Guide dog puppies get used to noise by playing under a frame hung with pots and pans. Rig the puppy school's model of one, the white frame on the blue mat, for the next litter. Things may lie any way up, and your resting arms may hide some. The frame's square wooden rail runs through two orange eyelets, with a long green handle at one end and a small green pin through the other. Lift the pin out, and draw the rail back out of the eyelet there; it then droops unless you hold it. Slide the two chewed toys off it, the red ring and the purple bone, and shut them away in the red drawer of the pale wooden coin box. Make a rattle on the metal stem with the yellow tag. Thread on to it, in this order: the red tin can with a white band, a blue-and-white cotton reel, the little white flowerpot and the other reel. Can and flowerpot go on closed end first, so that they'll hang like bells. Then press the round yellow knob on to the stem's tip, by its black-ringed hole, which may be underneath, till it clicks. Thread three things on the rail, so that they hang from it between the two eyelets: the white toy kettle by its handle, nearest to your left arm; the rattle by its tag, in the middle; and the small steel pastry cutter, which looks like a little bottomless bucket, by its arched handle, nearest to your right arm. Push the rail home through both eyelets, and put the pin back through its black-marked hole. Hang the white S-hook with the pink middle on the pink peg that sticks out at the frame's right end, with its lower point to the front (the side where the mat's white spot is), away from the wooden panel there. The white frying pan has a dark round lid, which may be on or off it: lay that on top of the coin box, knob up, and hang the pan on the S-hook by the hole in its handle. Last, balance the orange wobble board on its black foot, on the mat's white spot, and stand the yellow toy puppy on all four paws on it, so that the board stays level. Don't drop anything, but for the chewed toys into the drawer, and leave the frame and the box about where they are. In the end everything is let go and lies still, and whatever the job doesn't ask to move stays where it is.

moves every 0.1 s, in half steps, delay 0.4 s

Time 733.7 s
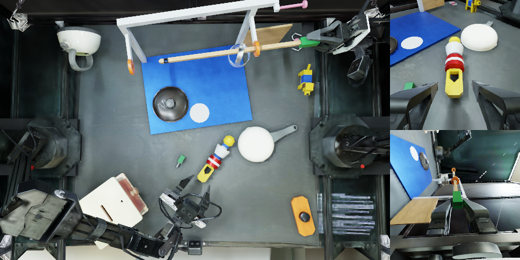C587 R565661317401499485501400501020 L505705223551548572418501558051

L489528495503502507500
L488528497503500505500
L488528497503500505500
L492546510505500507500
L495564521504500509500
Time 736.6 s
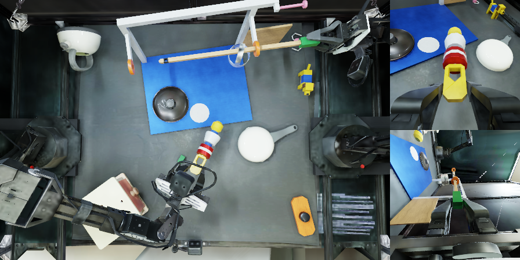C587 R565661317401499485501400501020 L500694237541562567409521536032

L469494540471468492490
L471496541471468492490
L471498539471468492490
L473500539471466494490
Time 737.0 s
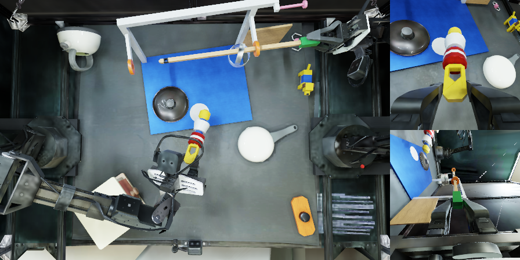C587 R565661317401499485501400501020 L496687244534571561407534512032

L474498535471466494490
L476500536473466492490
L476500534471466492490
L479500532471466492490
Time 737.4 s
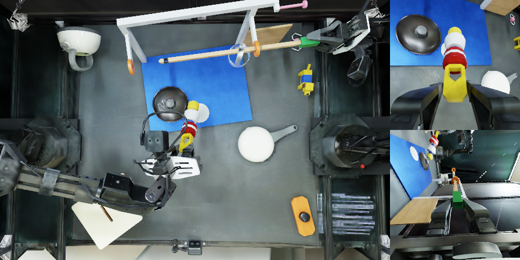C587 R565661317401499485501400501020 L492682252529579554410542487032

L479502532471466492490
L479504532471466492490
L479502530471466492490
L479504532471466492490
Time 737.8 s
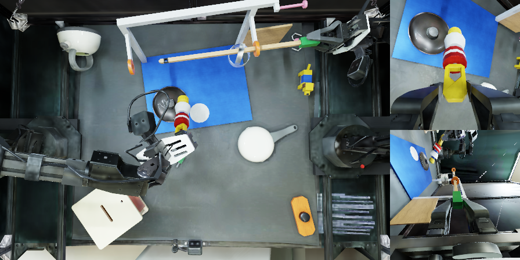C587 R565661317401499485501400501020 L489678258526585545420545461032

L479504528471466492490
L480504526471466492490
L478504526469466491490
L479506528470466489490
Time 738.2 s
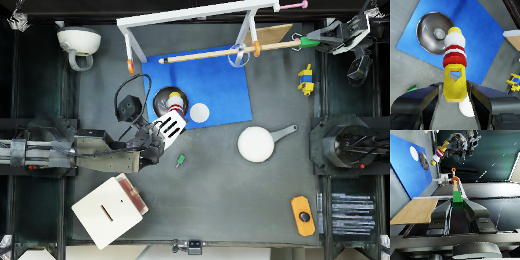C587 R565661317401499485501400501020 L486673265526590535435544438032

L480504526470466489490
L482506527470466489490
L482506527469466491490
L481506529467466491490
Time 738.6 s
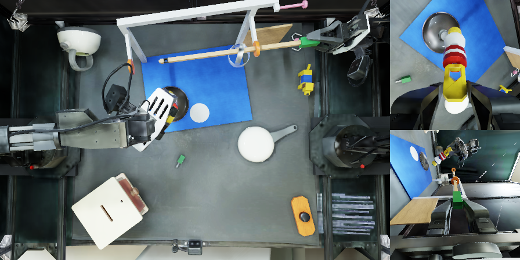C587 R565661317401499485501400501020 L483669270529592526454537419032

L481506531468466489490
L483506531468464489490
L485506532470466487490
L486512526473470490490
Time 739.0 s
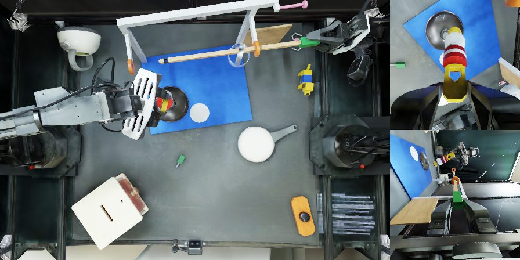C587 R565661317401499485501400501020 L480665276535592517476526407032

L489516522477476493490
L495518515479482495490
L497522514482484498490
L497524512484486499490
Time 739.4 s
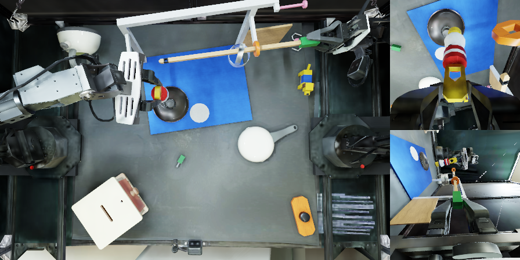C587 R565661317401499485501400501020 L476660283542590511497514401032

L498524508486488499490
L500524510486488499490
L498524510485488501490
L498524508485490501490
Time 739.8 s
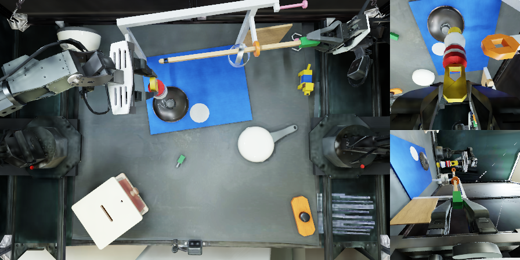C587 R565661317401499485501400501020 L475659287545589509507507400032

L502526502487492501490
L504530499489496504490
L505530495491498504490
L505530495493498505490
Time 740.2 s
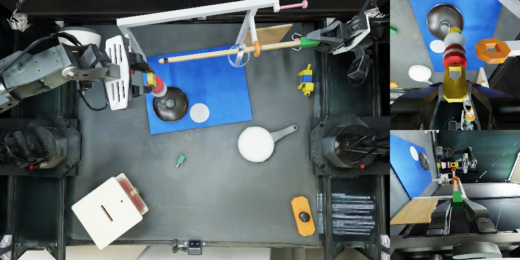C587 R565661317401499485501400501020 L474658289548588509513503401032

L505530495493498505490
L507530497493498505490
L507530495491498504490
L505530495491498504490
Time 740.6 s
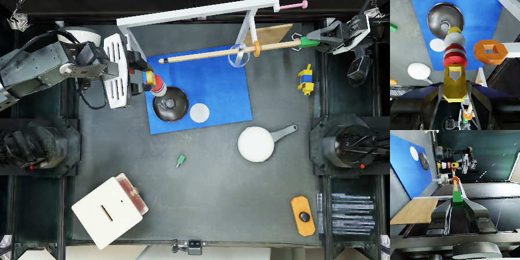C587 R565661317401499485501400501020 L473658289548587508514502401032

L505532495490498506490
L505532497492498507490
L505532497492498507490
L507530495493500505490
L507530495491500504490
L507530495493500505490
L507530497493498505490
L505532495492500507490
L507532495493500505490
L507532495493500505490
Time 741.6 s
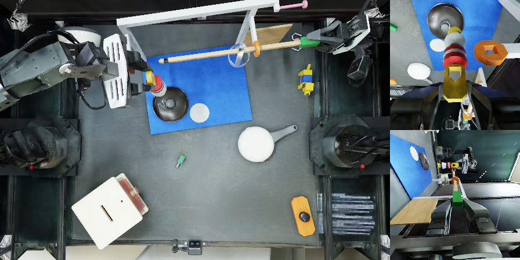C587 R565661317401499485501400501020 L473658289548587508514501401032

L507530497493498505490
L505530495492500507490
L505530495490500506490
L505532495491498504490
L507530497493498505490
L507530497493500505490
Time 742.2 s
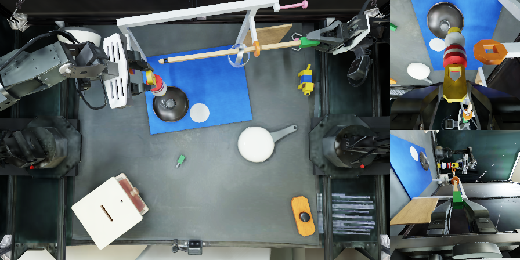C587 R565661317401499485501400501020 L473657289548587509514502401032

L507530497493500505490
L507530495493498505490
L506530501493500505490
L506530510493500505490
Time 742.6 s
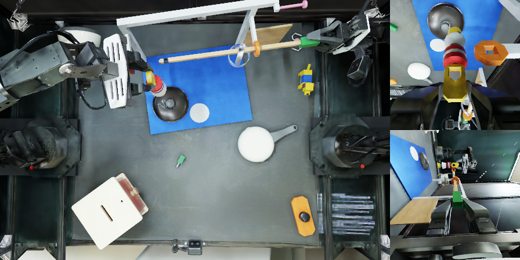C587 R565661317401499485501400501020 L473658289548587508514502401032

L507530514492498507490
L509528516492498507490
L511528517493500505490
L512526519493500505490
L513526515493500505490
L511530515491500504490
L511528517493500503490
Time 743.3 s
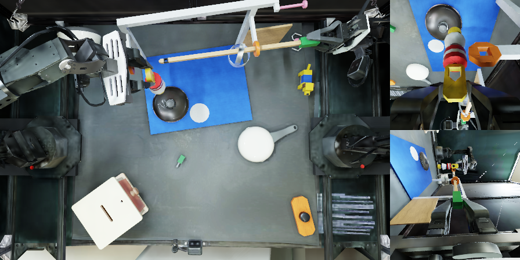C587 R565661317401499485501400501020 L473658292548588508514502401032

L510528519493498505490
L512526519493498505490
L513524517493500503490
L510526519491500502490
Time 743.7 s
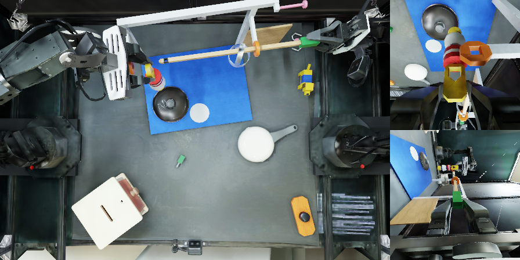C587 R565661317401499485501400501020 L472658294548588508514502401032

L511526515491500502490
L512526513493500505490
L515526514493500505490
L517528516493500505490
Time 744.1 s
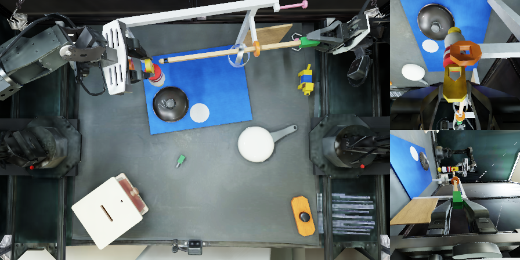C587 R565661317401499485501400501020 L472658297548588508514502401032

L516528520493498503490
L517528518491500502490
L520526513491500502490
L525526508493500503490
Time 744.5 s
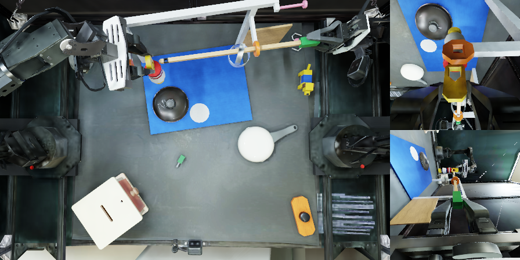C587 R565661317401499485501400501020 L473658299547588508514502401032

L528526502493500503490
L531528501493500503490
L533526497493500503490
L529526496493500503490
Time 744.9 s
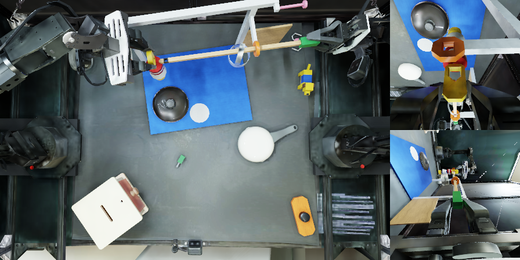C587 R565661317401499485501400501020 L473658302547588508514502401032

L529528496493500505490
L529526498493500503490
L531528497493502505490
L533528499493500503490
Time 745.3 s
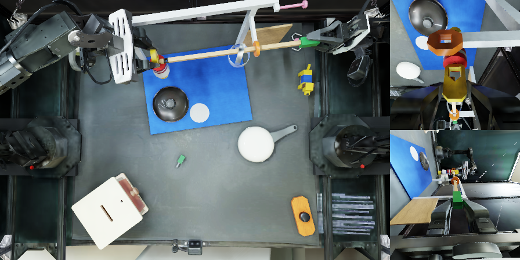C587 R565661317401499485501400501020 L476658302547588508514502401032

L531528499493500503490
L531528499491500502490
L531528499493500503490
L531526499493500503490
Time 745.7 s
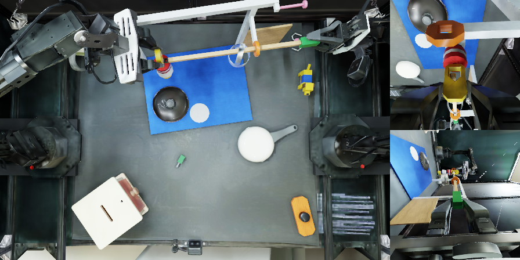C587 R565661317401499485501400501020 L479658303547588508513502401032

L533526499493500503490
L531526499493500503490
L523526497493500505490
L517528498493500505490
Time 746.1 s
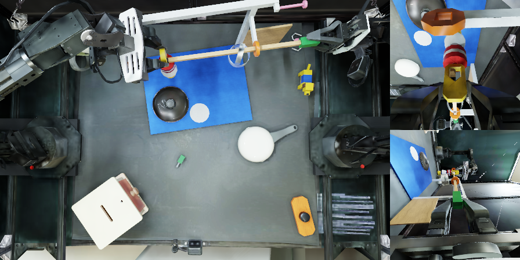C587 R565661317401499485501400501020 L481658303547588508513502401032

L515528497493498503490
L515528497493498503490
L515530497493500503490
L513528495493500503490
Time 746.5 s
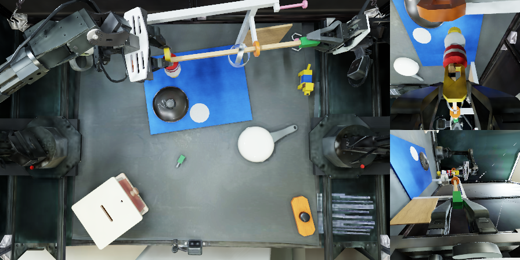C587 R565661317401499485501400501020 L483657303547588508513502401032

L513530497493500505490
L513530495493500505490
L513530497493500503490
L515528497493500503490
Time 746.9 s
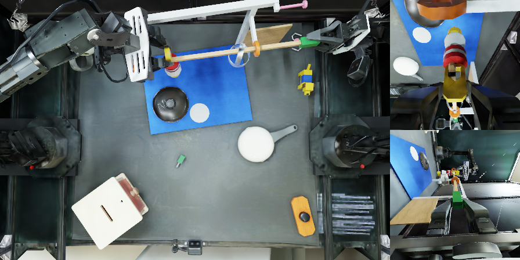C587 R565661317401499485501400501020 L484657303547588509513502401032

L515530497493500503490
L513528497493500503490
L513528495493500503490
L513530497493500505490
L513530495491500504490
L513528495493500503490
L513526497493500503490
L513528497493500503490
L513528497493500503490
L513528497493500503490
L513528497493500503490
L513528497493500503490
L513526497493500503490
L513528497491500502490
L513528497493500503490
L513530495493500503490
L513530497493500505490
L511530496493500505490
L513530497493500505490
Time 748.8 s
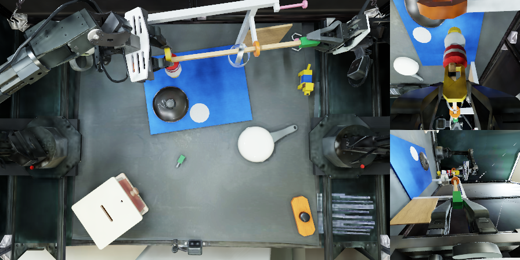C587 R565661317401499485501400501020 L484657303548588508513502401032

L513528497493500503490
L513528497493500503490
L535528499493500503490
L557530502493500503490
L573528504493500503490
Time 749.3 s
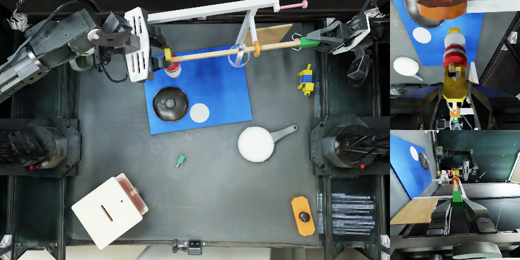C587 R565661317401499485501400501020 L484657303547588508513502401032

L574528506493500503490
L577526504493500503490
L575528502493500503490
L575530502493500503490
L573528504495500503490
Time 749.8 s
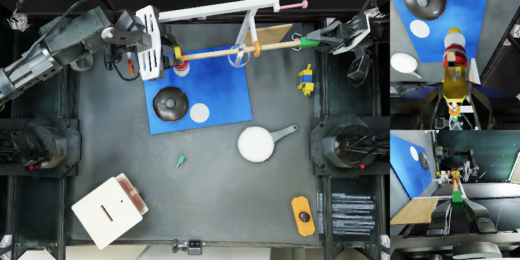C587 R565661317401499485501400501020 L492657305548588508513502401032

L575526504
L575526502
L563532502493500503490
L551536499493500503490
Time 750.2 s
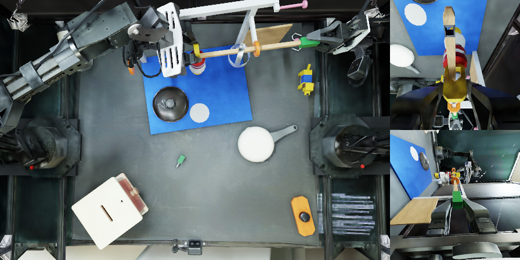C587 R565661317401499485501400501020 L503658307548588508514502401032

L535534497494500501490
L522532494
L515530495495500503514
L513530497495500503514
